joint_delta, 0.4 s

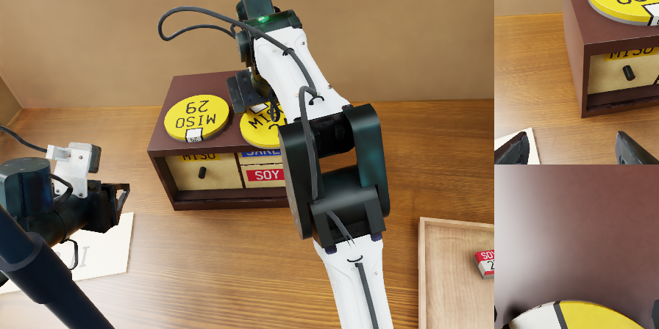R joints 22 126 127 -57 1 -1, 519 -38 205, 51 21 -83, 37 -93 0, 88. L joints -16 43 31 -17 -11 -4, 288 195 204, 88 -7 -47, -8 -100 0, 51. Camera -116 -201 700, 66 24 -71, 18 -97 -16

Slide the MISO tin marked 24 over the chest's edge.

R500468446509503502501 L500500500500500500501
